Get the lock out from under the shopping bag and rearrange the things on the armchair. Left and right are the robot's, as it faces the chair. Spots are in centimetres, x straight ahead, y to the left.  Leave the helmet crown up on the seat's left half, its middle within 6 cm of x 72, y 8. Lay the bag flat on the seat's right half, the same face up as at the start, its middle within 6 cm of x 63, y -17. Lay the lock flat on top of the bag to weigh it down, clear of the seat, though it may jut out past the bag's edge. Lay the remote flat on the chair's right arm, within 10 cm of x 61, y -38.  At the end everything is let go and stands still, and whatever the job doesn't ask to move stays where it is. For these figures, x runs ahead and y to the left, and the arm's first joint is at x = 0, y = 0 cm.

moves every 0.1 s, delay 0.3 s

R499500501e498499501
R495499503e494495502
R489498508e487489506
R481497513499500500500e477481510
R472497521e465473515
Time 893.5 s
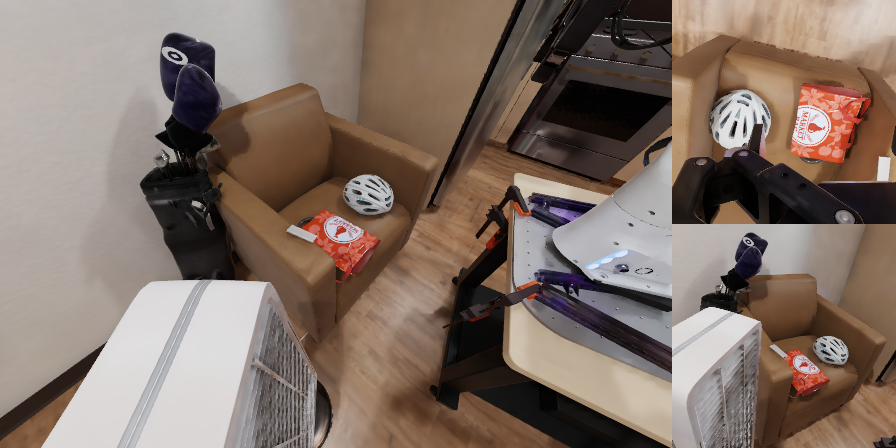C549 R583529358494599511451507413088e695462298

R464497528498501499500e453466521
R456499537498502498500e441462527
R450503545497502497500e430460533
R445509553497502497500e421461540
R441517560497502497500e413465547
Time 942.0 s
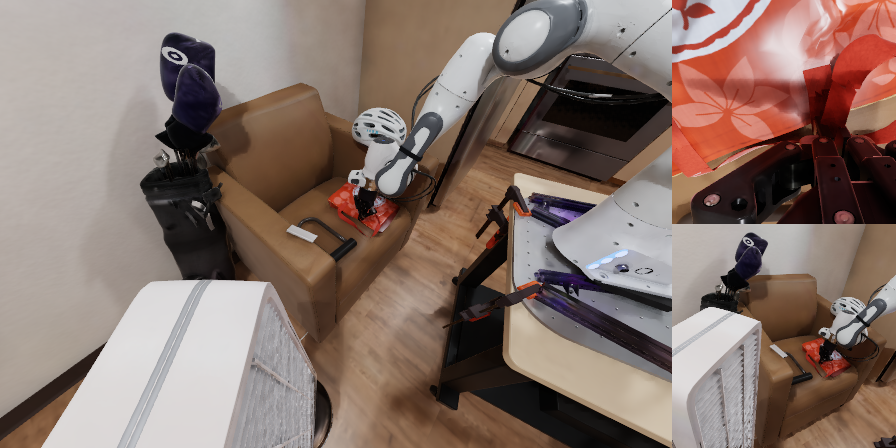C549 R525677410486599490554499416007e597523387

R500499498500500500533
R500499498500500500533
R500499498500500500532
R500499498500500500522
R500499498500500500513
R500499498
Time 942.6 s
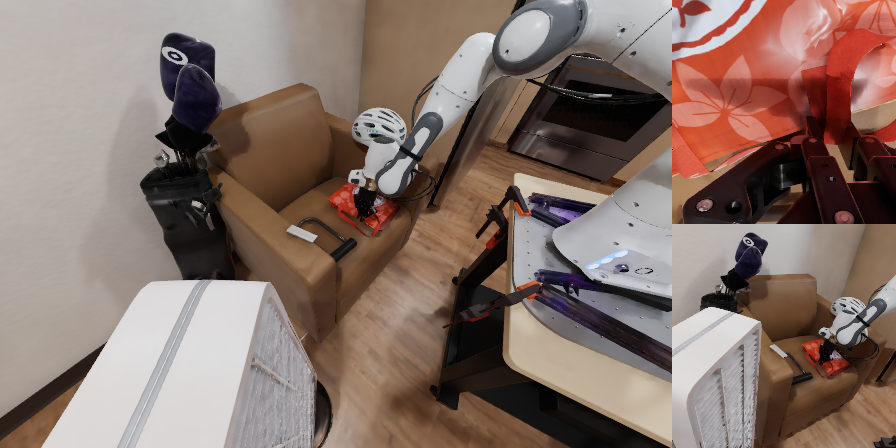C549 R525677410486599490554499416022e597523387

R501499498
R501499498
R501499498
R500499498
hold
hold
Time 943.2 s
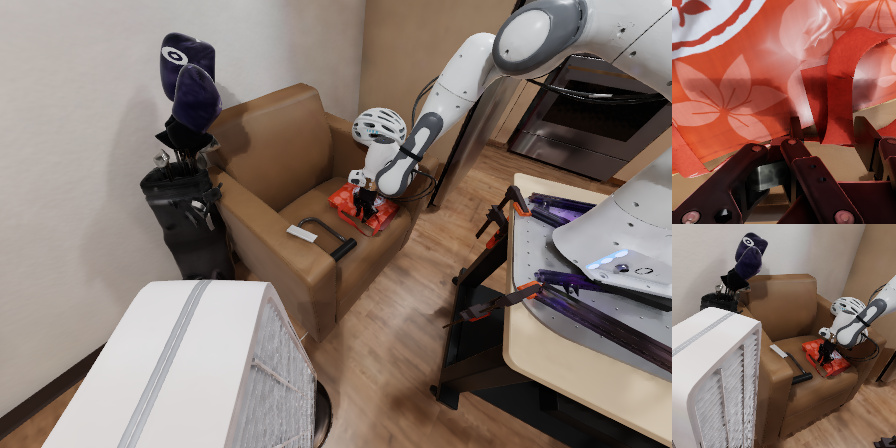C549 R525677410486598490554499416040e597523387

hold
R499479498
R497460496
R491456484500499498530
R486459473501498495530
R486469466501497493527
R485483459502497491517
R485493459503496490508
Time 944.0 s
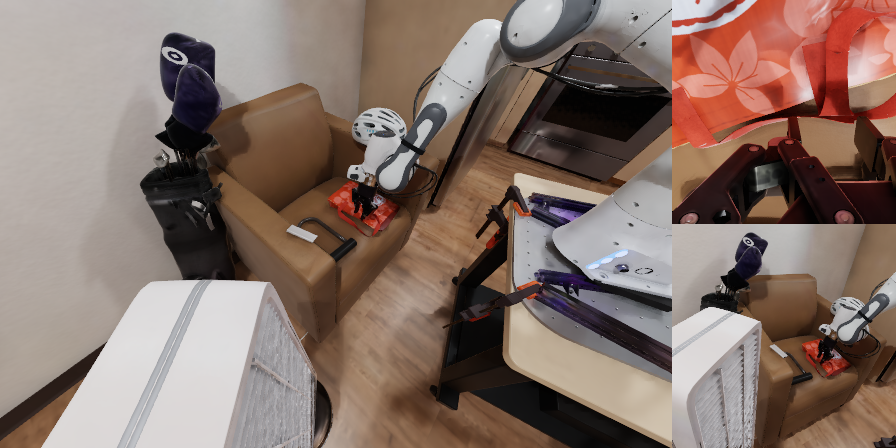C549 R523669409485598491555501416048e596517386

R485500461504496490500
R490502475503497492500
R487502477504498492500
R484502479504497491500
R481502477505497491500
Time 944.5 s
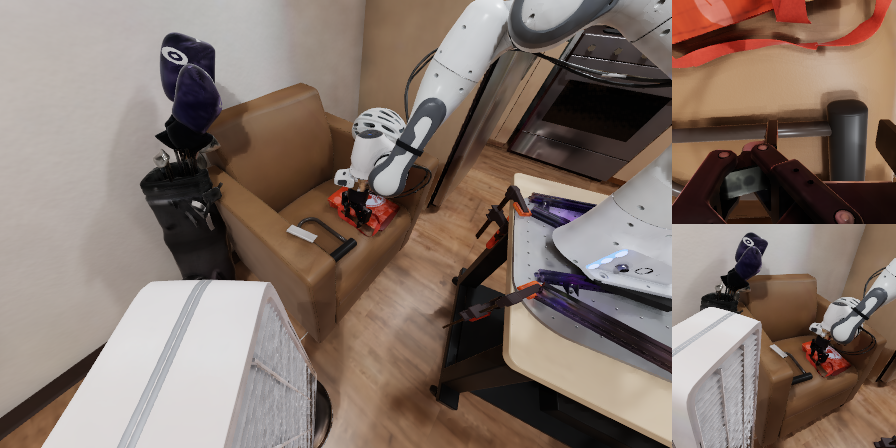C549 R515663392492599492560498420070e588510376

R482502481504498492500
R482503482504498493500
R485504487504499494500
R487505490504499494500
R488506492503499495500
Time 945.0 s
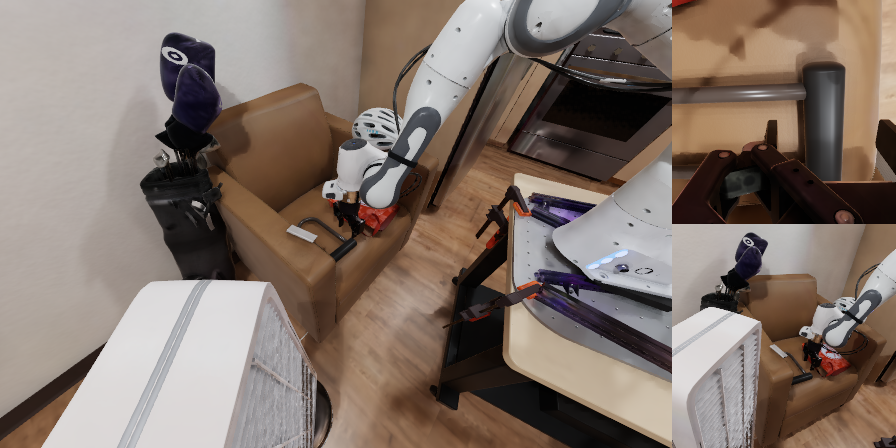C549 R509663380499600494564496424070e582509367

R489507494503499495500
R490508496502500496500
R491509498502501496500
R491510499502501497500
R491510498502501497500
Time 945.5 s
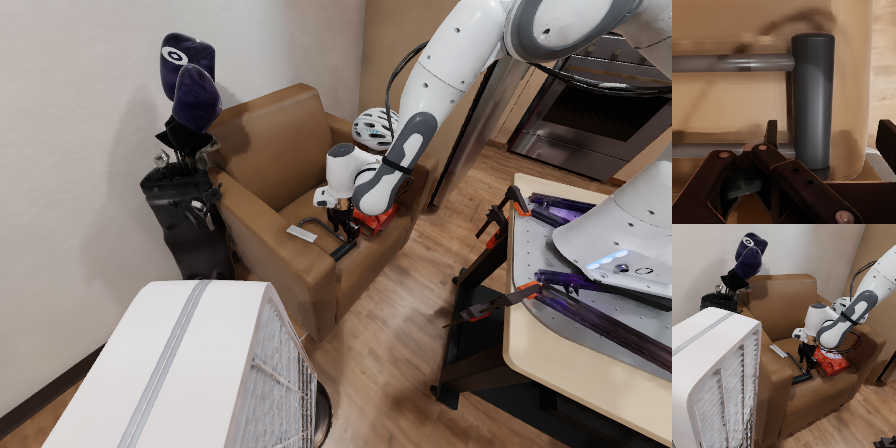C549 R506662374504600496567495426070e579510362

R491510497503500497500
R493510499503501497500
R494510502502501497500
R495509504502501497500
R496509506502501498500
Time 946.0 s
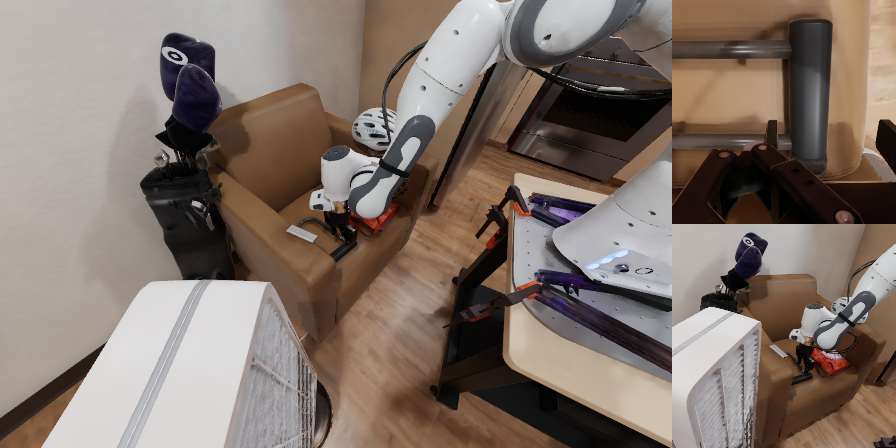C549 R504662371505600497568494427070e578510360

R496509506
R496509505
R496508504
R495505503
R496502502
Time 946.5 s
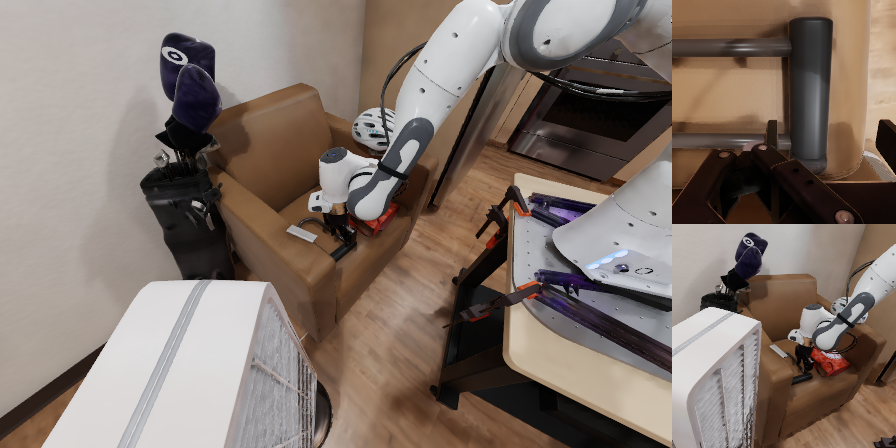C549 R504663371507600498568494427070e577511359

R497499501
R499498501
R500498500
R501498500
R502499499
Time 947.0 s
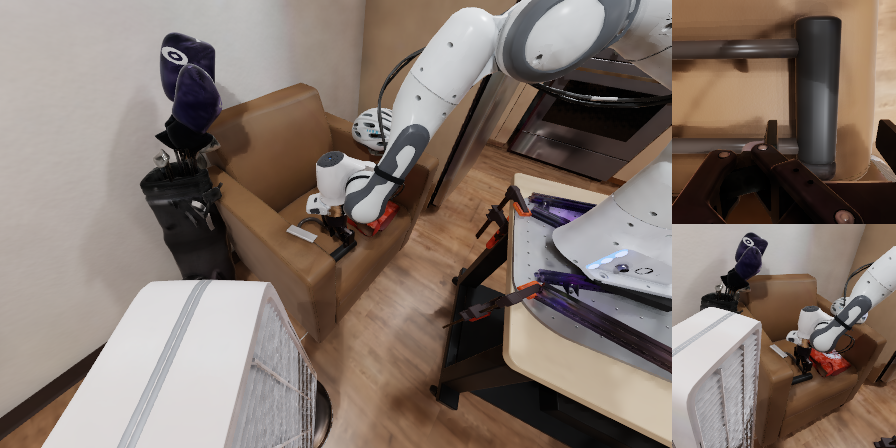C549 R502665371508600499567494426070e576514358

R502499499
R502499499
R502499499
R502499499
R502499499
R504511499500499499500
R507524499500497499500
R507534499500497499500
R505538500501496499500
R499533501501497501500
R494529502501497502500
R491524502500498503500
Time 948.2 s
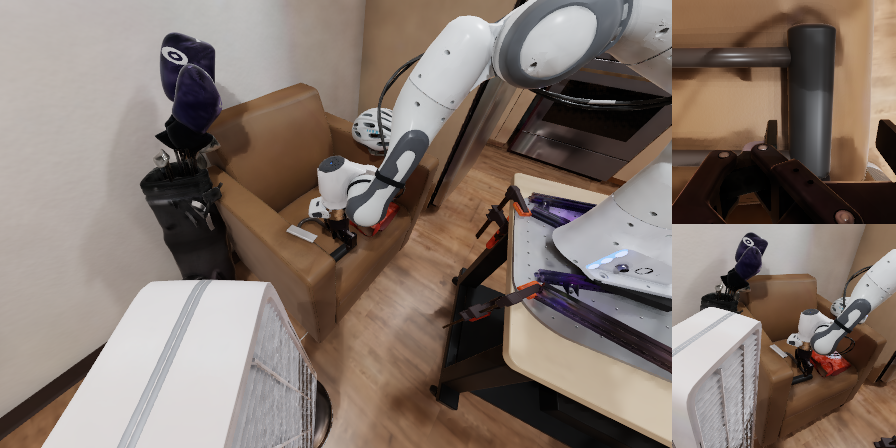C549 R505669371510599499568493427070e576517358

R490520503500498503500
R490518503500498503500
R490515503500498503500
R491515503500498503500
R491515502500498503500
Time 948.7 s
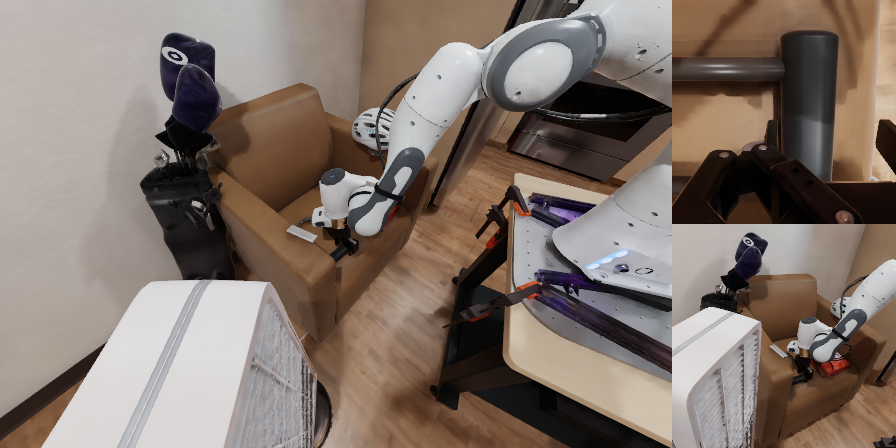C549 R507678371512599500568492428070e575524358

R492515502500498503500
R492514502500498503500
R492511502500498503500
R491508503500498503500
R491506503500497503500
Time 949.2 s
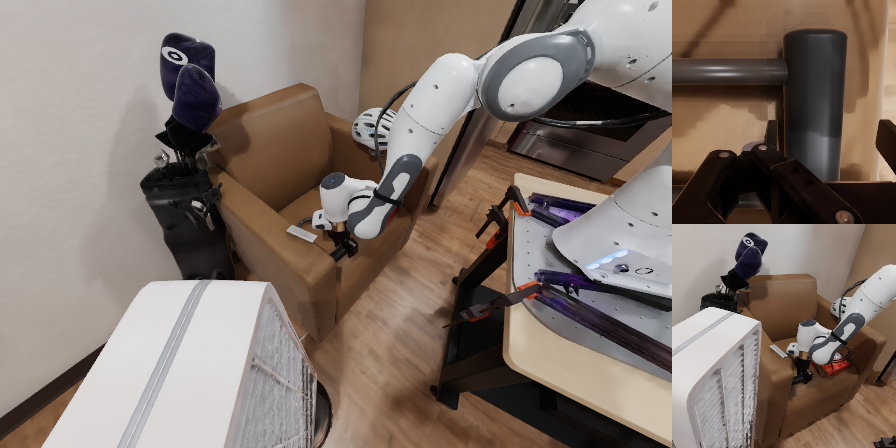C549 R507681371512599500568492427070e575528357

R492505503500497503500
R492505502500497503500
R494505501500498503500
R496504501
R498503500
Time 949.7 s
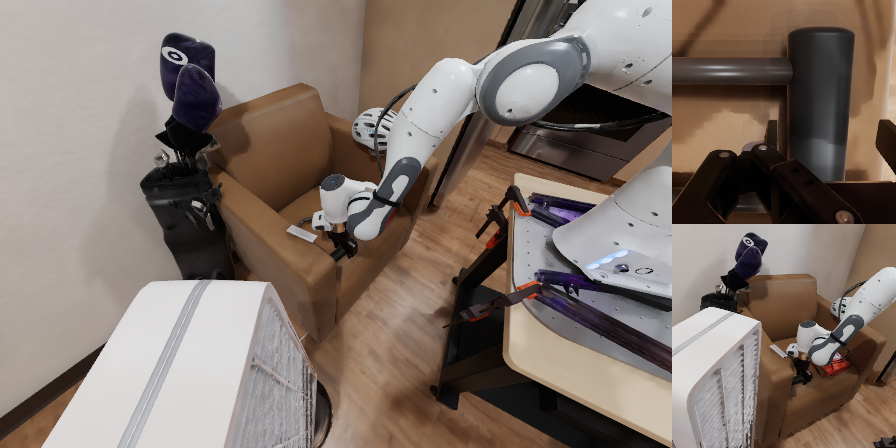C549 R506682371511599500569492428070e575530357

hold
hold
hold
hold
hold
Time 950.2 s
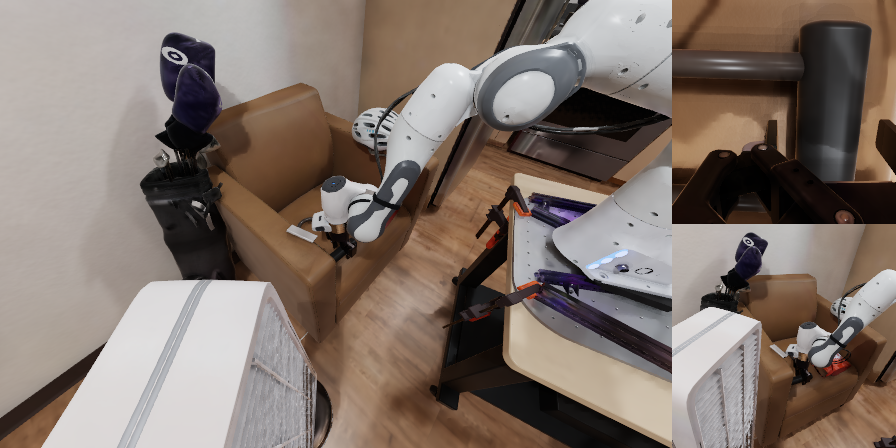C549 R505684371509600500570494429070e575531357

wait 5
R501499499500501499460
R501499499500501499460
R501499500500500499460
R501499500500500499460
R501499500500500499460
R502499500500500499460
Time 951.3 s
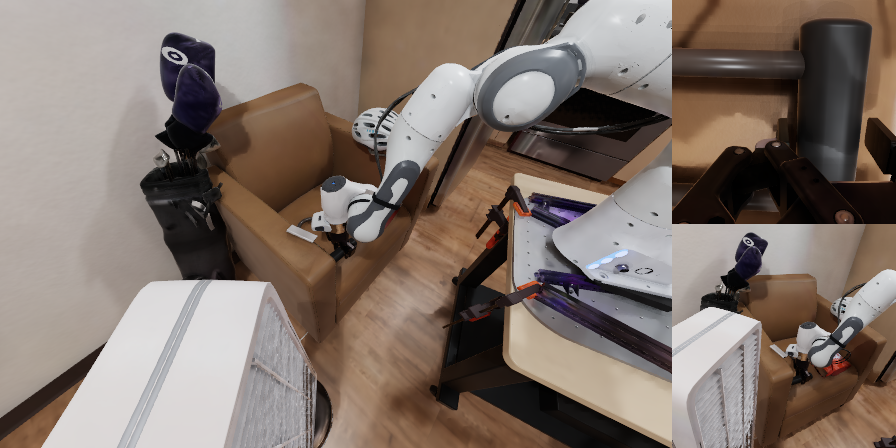C549 R505684371508600500570494429052e575531357

R502499500500500499460
R502499500500500499460
hold
hold
hold
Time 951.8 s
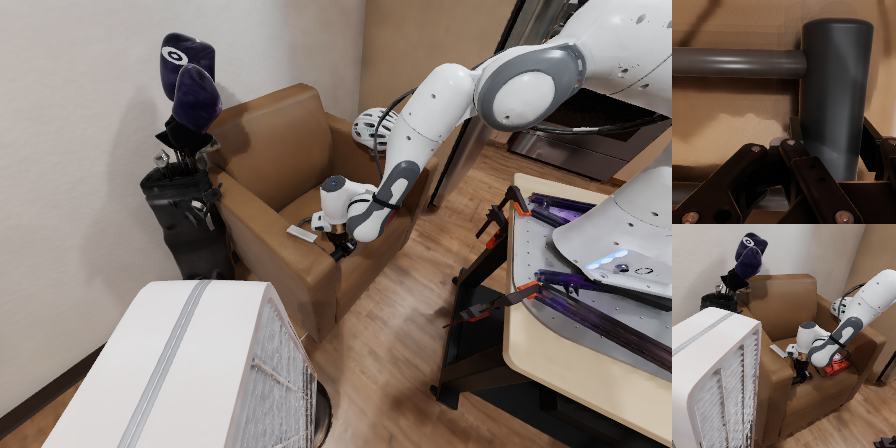C549 R505684371508600500570494429041e575530357

hold
R502477501
R502455502
R504434504
R502415507
R499424507
R510429519500500503490
R522438527500498505490
R531454535500497505490
R533465540501496507490
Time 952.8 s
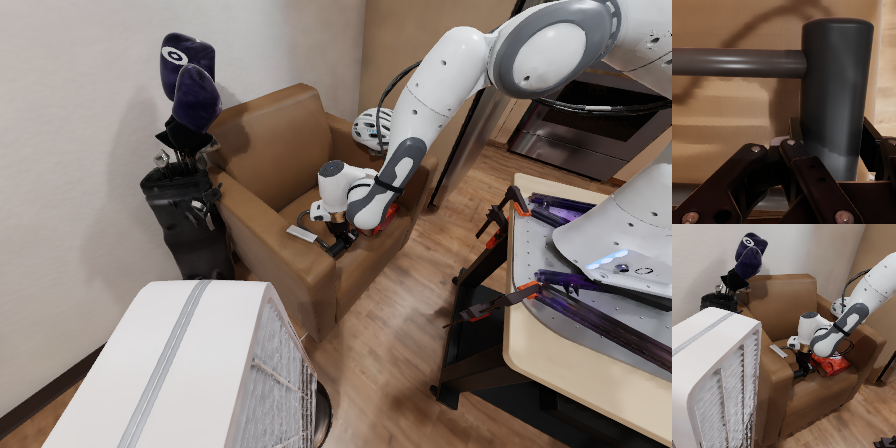C549 R506670373511599501570493429041e576518358

R530473540502495508490
R527477539502495508490
R524478537502494508490
R520477536502494509490
R519477538503494509490
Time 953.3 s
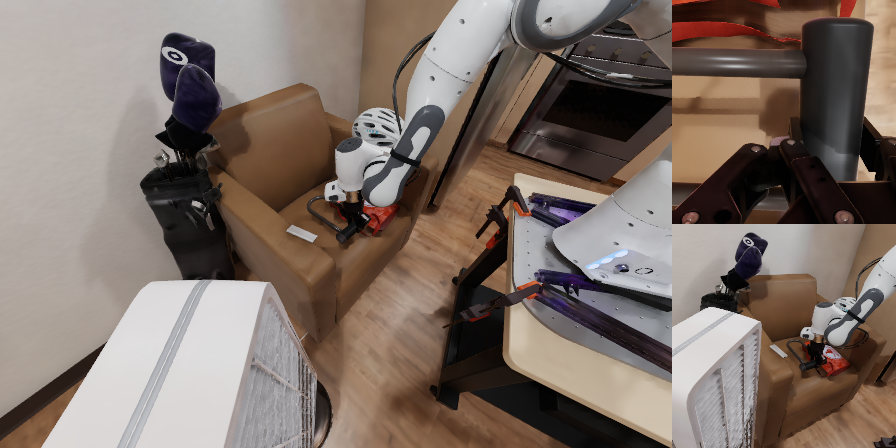C549 R519661386510599501571494430041e581506365

R519476539503494509490
R518476539503494509490
R518476539503494510490
R518476539503494510490
R518476539503494510490
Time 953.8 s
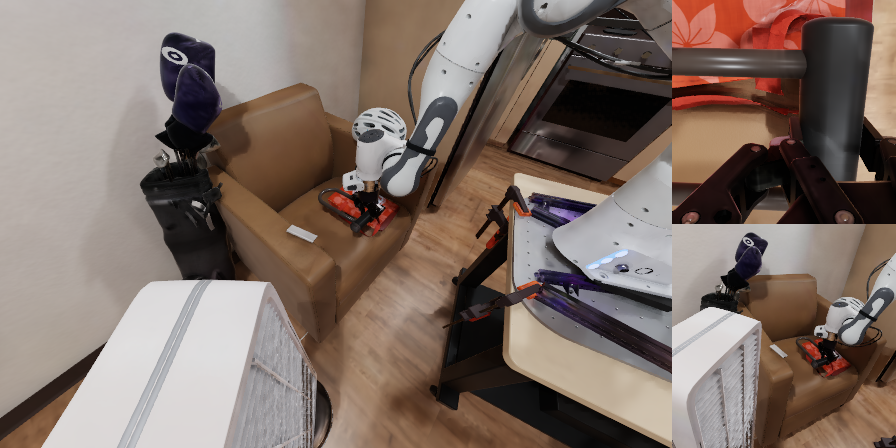C549 R531662399507600503574496433041e587503373

R517479539503494509490
R516482539503494509490
R513484536503494509490
R505484527503494509490
R498491521503495509490
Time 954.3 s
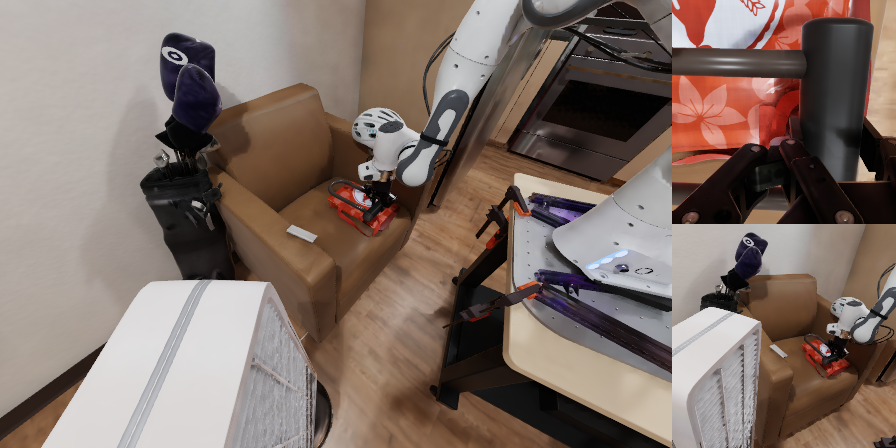C549 R543662413504600504577500436041e594502380

R492497515502496508490
R488501513502497508490
R487502513502497508490
R484502515503497508490
R483500517503497508490
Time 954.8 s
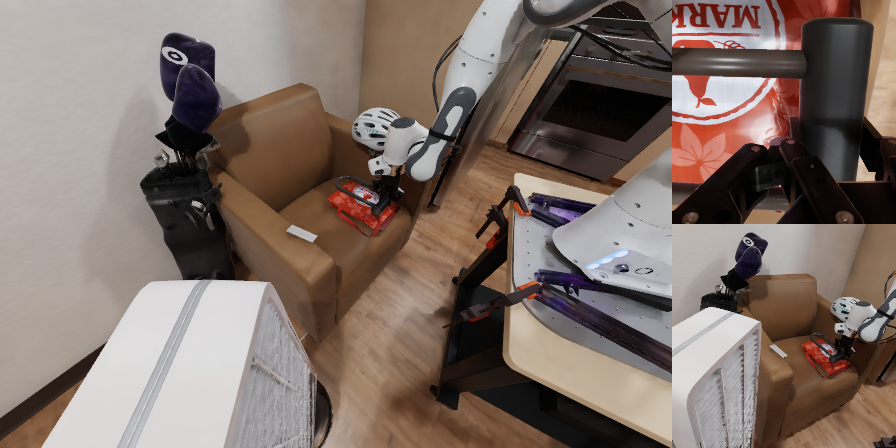C549 R552663421502600505579501438041e599503385

R483498518503498508490
R482497518503498508490
R483497518503498508490
R483496517503497508490
R482494516503497508490
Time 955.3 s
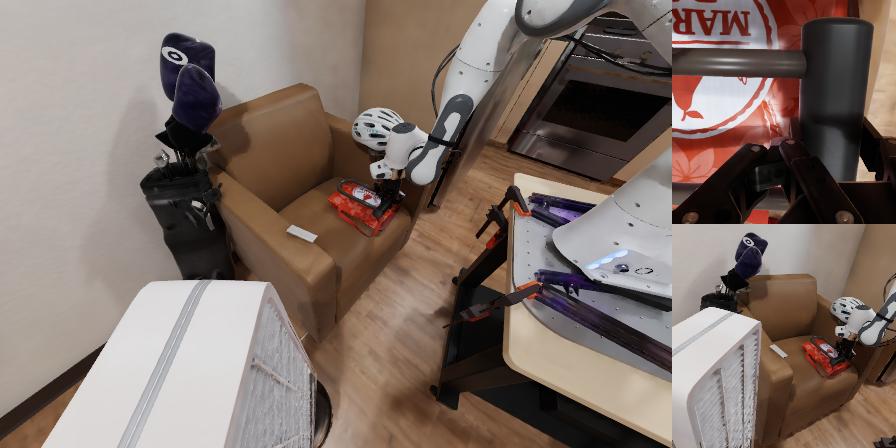C549 R554668422502600504579501439041e599506386

R481492514503497508490
R480490513503498508490
R480489512503498508490
R480488512503498508490
R483489510503498507490
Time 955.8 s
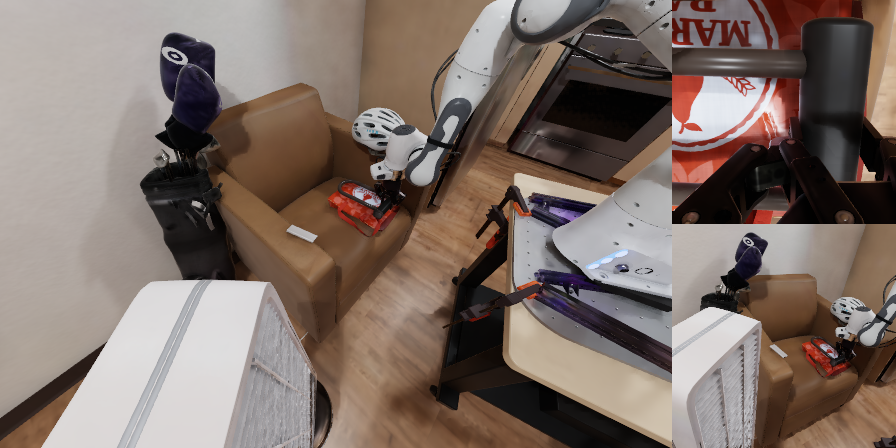C549 R554670423502600504579500439041e600508388

R488492506502499505490
R493495501500500503490
R497497498
R499498497
R501499498
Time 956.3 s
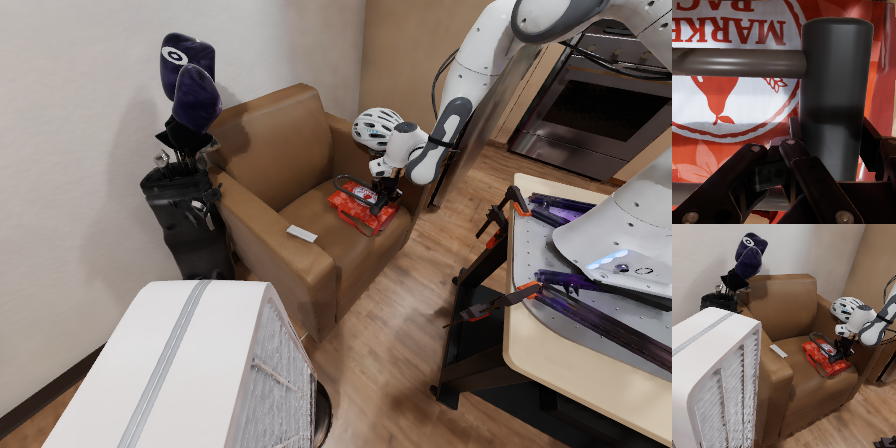C549 R550668427496600507580508441041e601509388

R502499498
R502499498
R502499498
R502499498
R502499498
R502499498
R502499499
R501499499
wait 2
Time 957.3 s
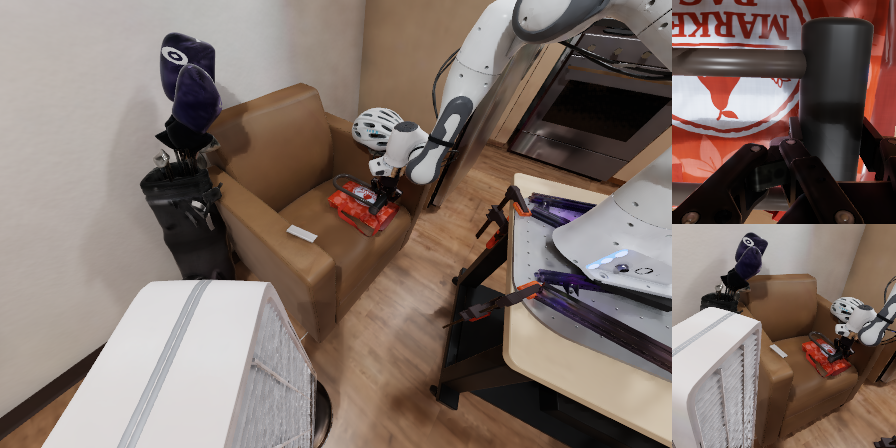C549 R549668426495600507580508441041e601509389

R500498500
R500506500
R500512501500502500490
R500518501
R500521501
R499523502
R497523504501502500490
R496522507
R495522508
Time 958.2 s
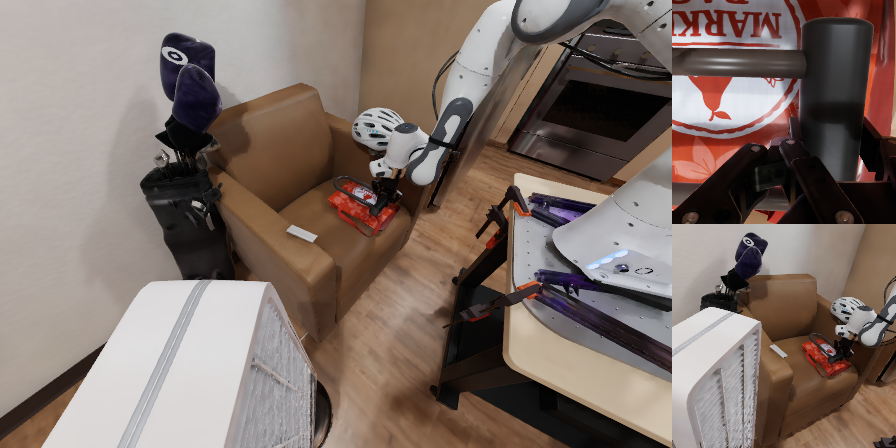C549 R550669425495600506580507440041e601509389

R495522508
R495521508
R495519508
R495516507
R495514507
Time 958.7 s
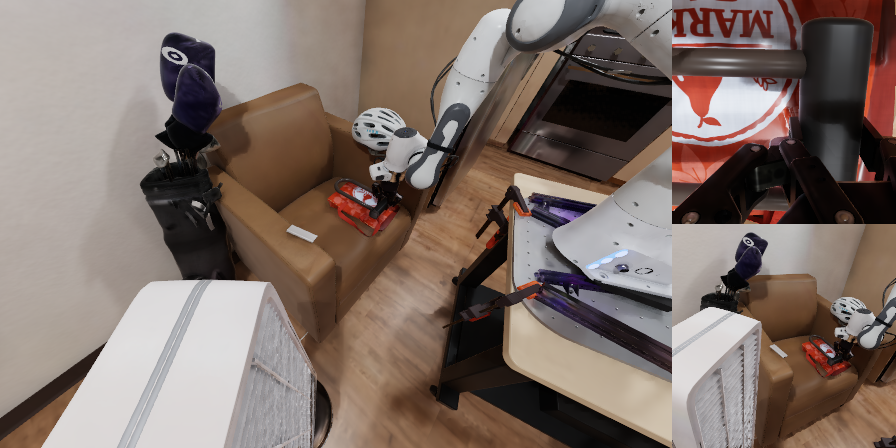C549 R550673425496600505579507439041e601512389

R495512507
R496512507
R496512507
R496511505
R497509503
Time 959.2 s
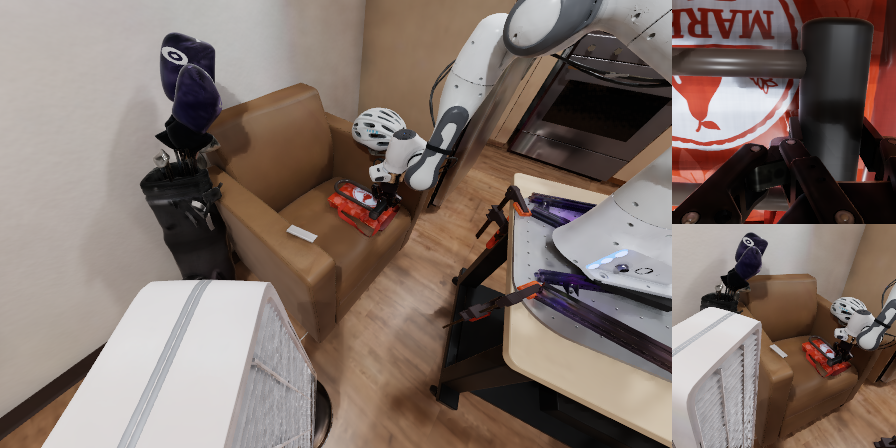C549 R550674425496600505579507439041e601514389

R497506502
R498503501
hold
hold
hold
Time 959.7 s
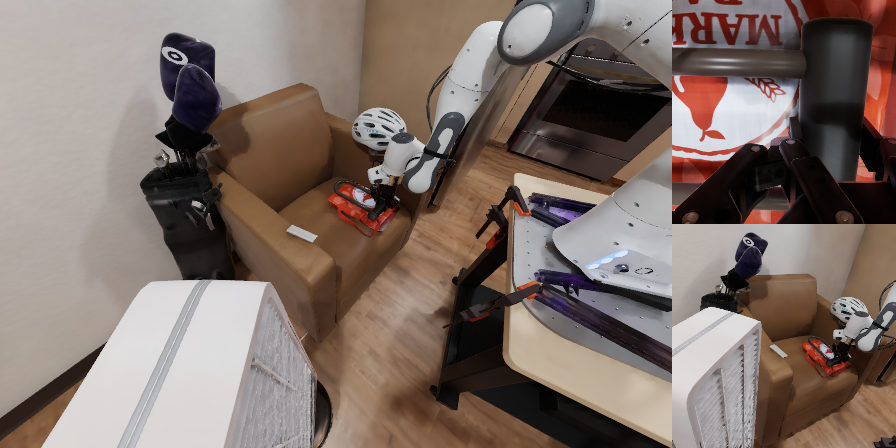C549 R549677426495600507579508439041e599517389

hold
hold
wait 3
R501500500500500500524
R501500500500500500524
R501500500500500500524
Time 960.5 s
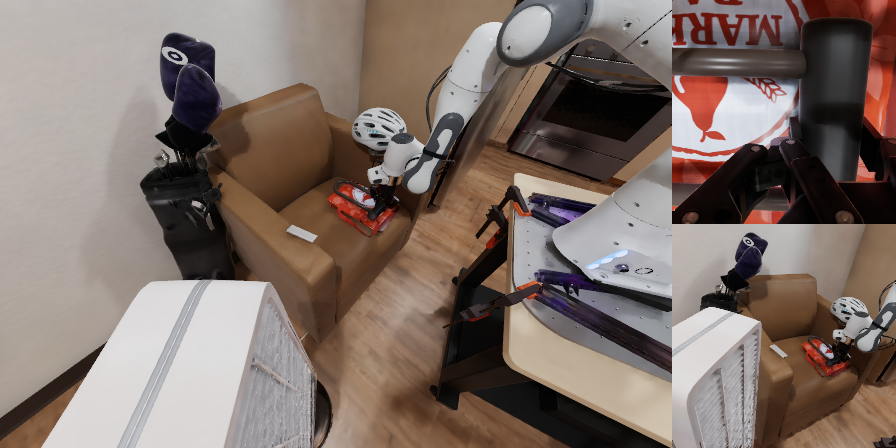C549 R549677426495600507578508439041e599517389

R503501498500500499517
R506503495499499498507
R508504493
R509504492
R508504493
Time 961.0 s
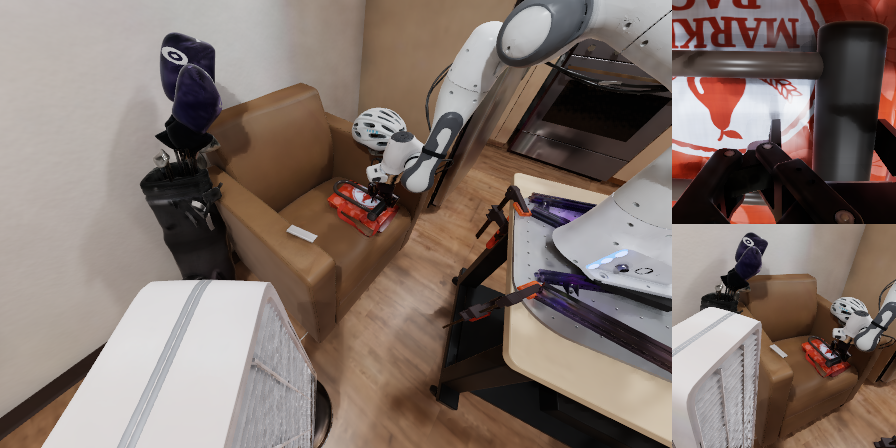C549 R547676428493599508578510438065e599517389

R507503494
R504502496
R502501498
hold
R501480499
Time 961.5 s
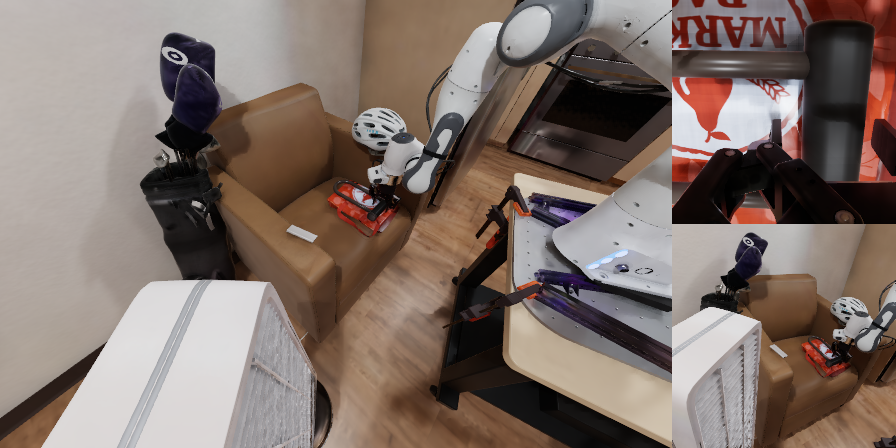C549 R549677427495600507578509438065e599517389

R502461498
R502449498499505501500
R502441497498511501500
R502442495496518501500
R502447492495524502500
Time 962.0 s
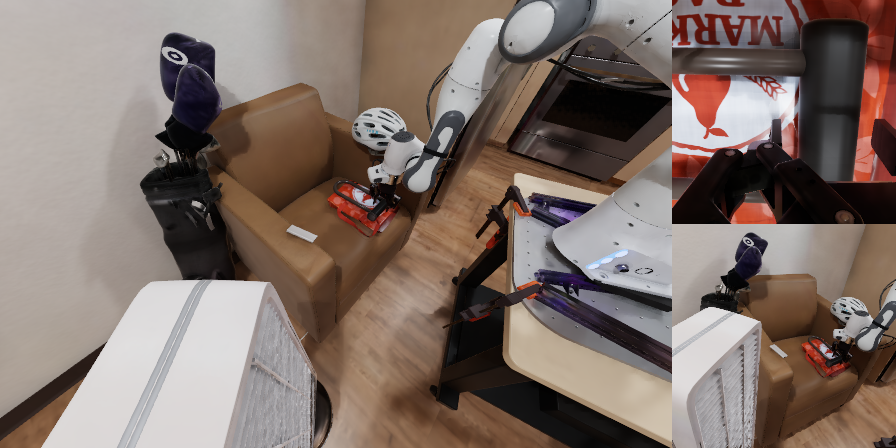C549 R549674426495600507578508439065e599514388

R501451491494527502500
R501454490494529503500
R500455491493529503500
R500455492493529503500
R500455494494529503500
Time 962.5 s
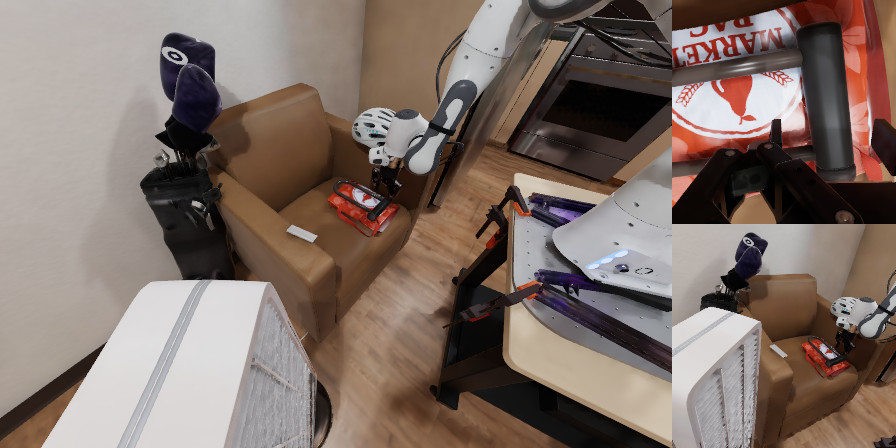C549 R548657427495600507564508423065e602500386

R500455495494530503500
R500456497494530503500
R500456498494530503500
R500453502495529502469
R500450506496529502469
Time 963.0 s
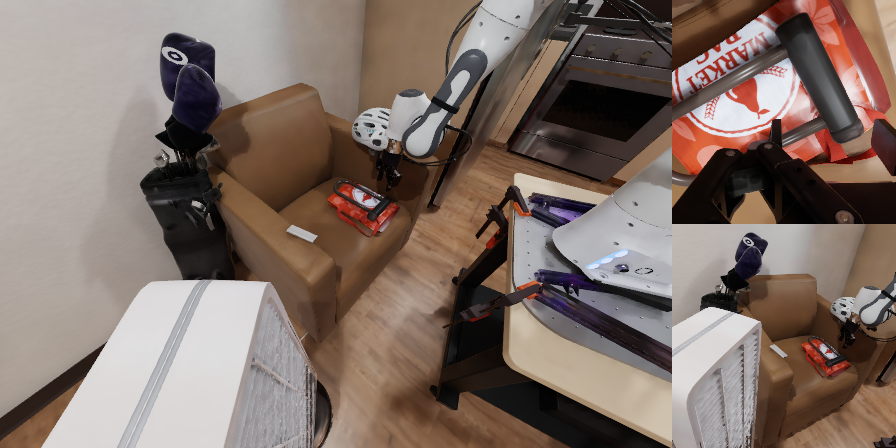C549 R547644427494600503534505406065e606489383

R500443514498529501473
R500437521500529500483
R501433529502529499492
R502432536503529498500
R500433540504530497500
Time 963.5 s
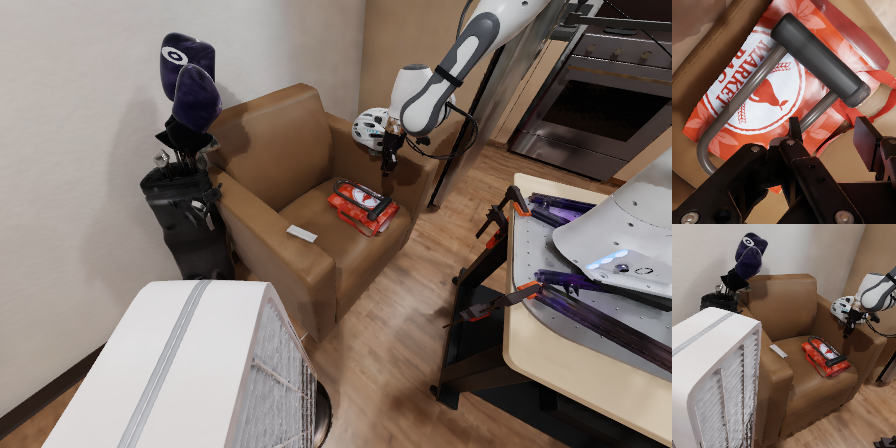C549 R546629431493600502501502400038e609479379

R498435541504530497500
R497441544504529498500
R496446546504529498500
R498459549502523499500
R498471550501518499500
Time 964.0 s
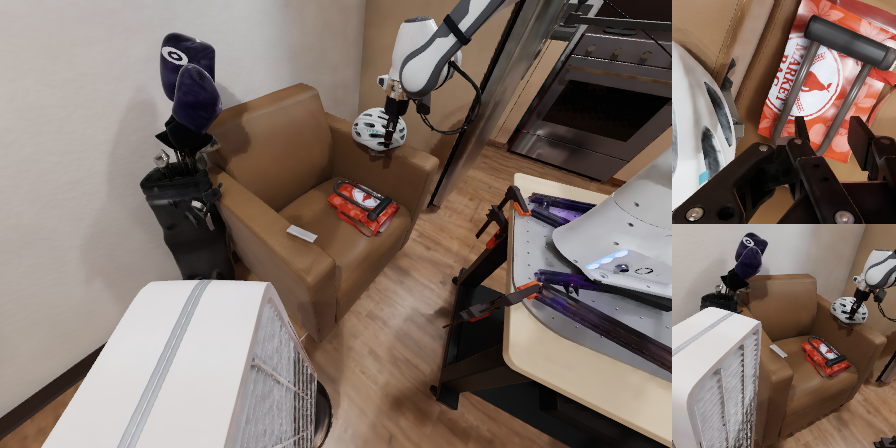C549 R547605444498600508468507406034e612469372

R498480548501513500500
R497492551500509500500
R497501553500506500500
R497507554499504501500
R496509545
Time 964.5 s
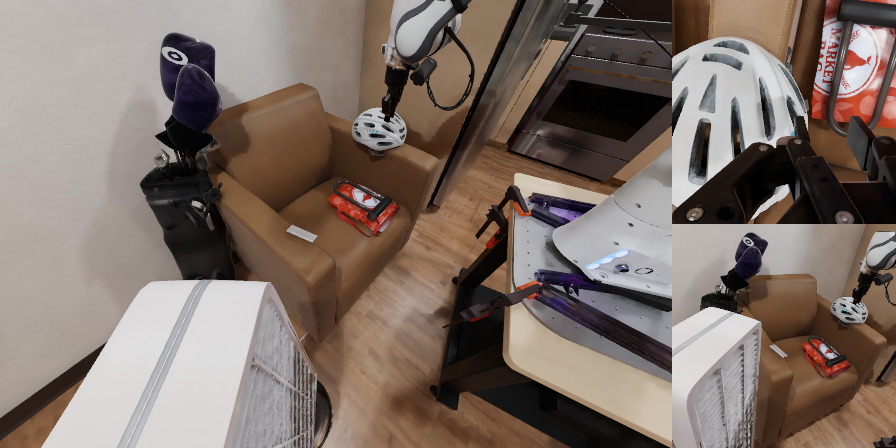C549 R548590460502599512448511416034e612469371

R496509541
R495507536
R494505532
R495504529
R495504526
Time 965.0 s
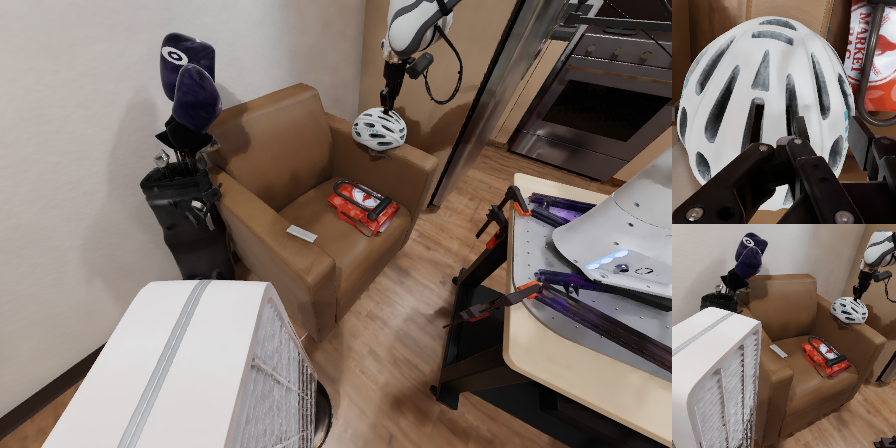C549 R550591474504599512444512418034e611476377

R496504523
R496504520
R496504519
R496504518
R497504518
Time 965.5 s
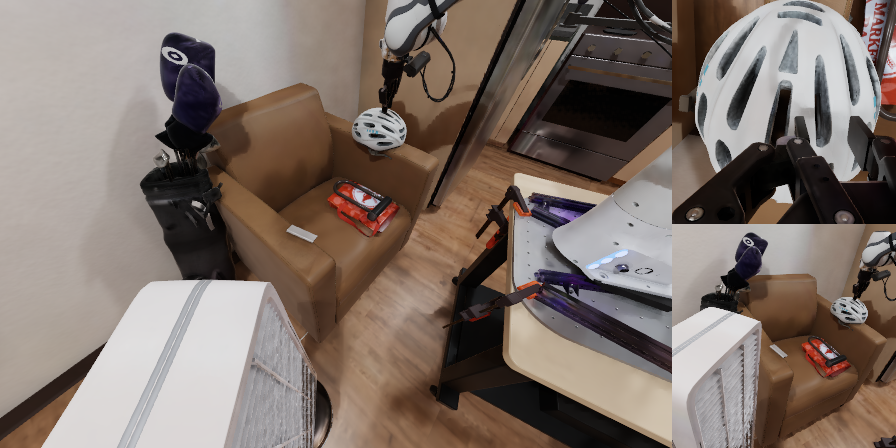C549 R549592481504599512444512418034e610482381

R497503515
R497503512
R497502509
R497502508
R497502507
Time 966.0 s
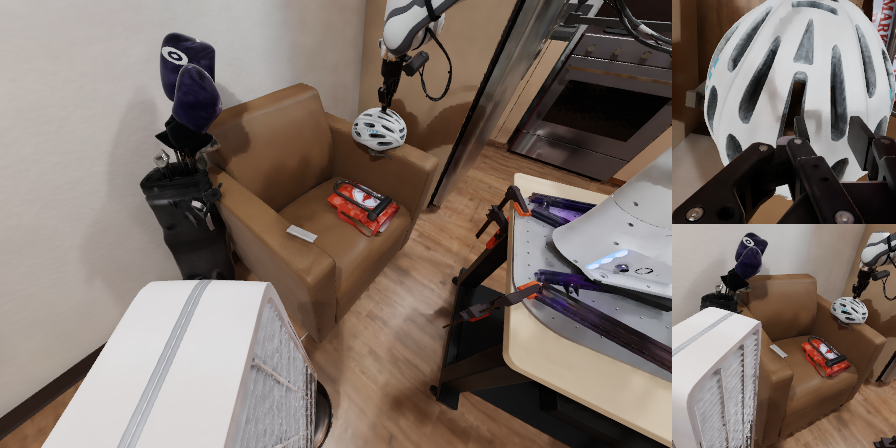C549 R549592485504599512444512418034e609485383

R498502505
R498501502
R498500500
R498499498
R499499498
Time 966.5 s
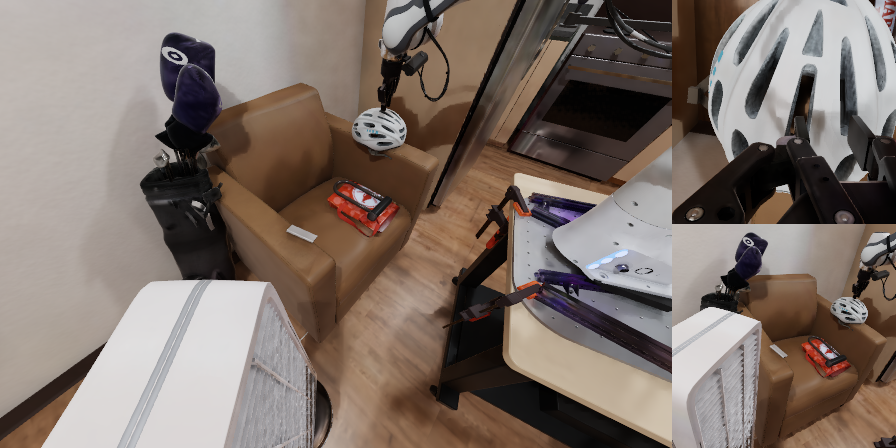C549 R549593487502599511444511418034e609487385

R500499498
R501499499
R502499499
R502499499
R502499499
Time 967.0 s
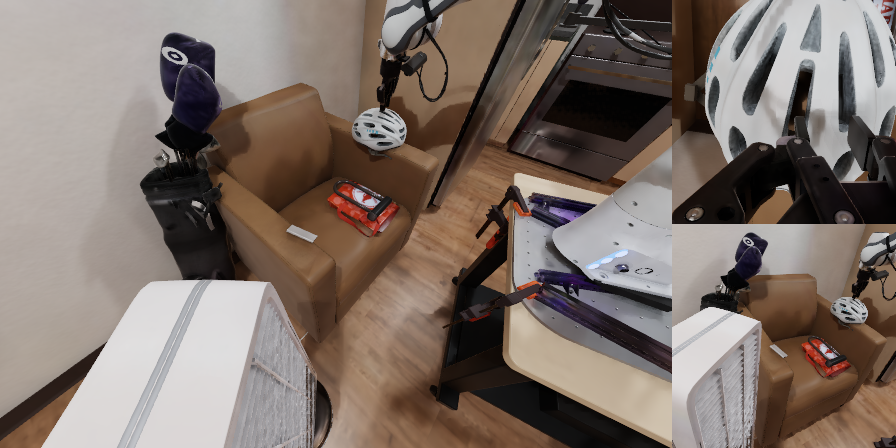C549 R548593487502599511444510418034e609488385

R502499499
R502499499
R501507499
R501512500501500499500
R501517500
R501515501
R500515502
R499513504
R498512506
R498513506
R498513507
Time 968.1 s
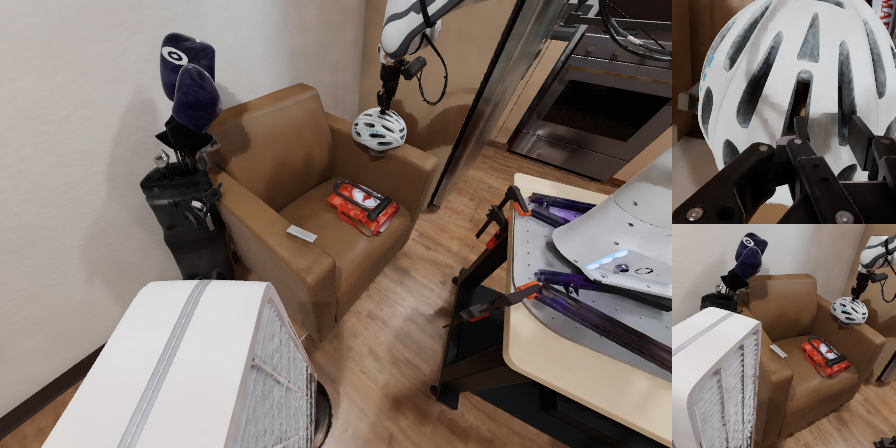C549 R549597486503600509444509418034e609489386

R498514508503500500500
R498511508503500500500
R497508508503500500500
R497505509503500500500
R497503509504500500500
